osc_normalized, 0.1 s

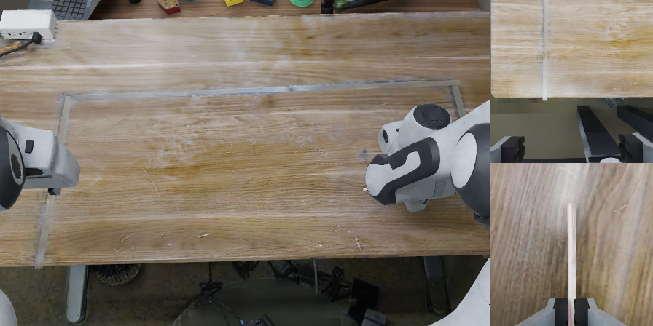R 473 -322 26, -2 -1 -100, 98 21 -2, 4. L 329 405 364, -1 -1 -100, 0 -100 1, 78. Camera -33 59 1137, 46 -2 -89, -4 -100 0

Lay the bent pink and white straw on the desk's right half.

[0.000, 0.000, 0.000, 0.000, 0.000, 0.000, 0.93, 0.000, 0.000, 0.000, 0.000, 0.000, 0.000, -1.00]
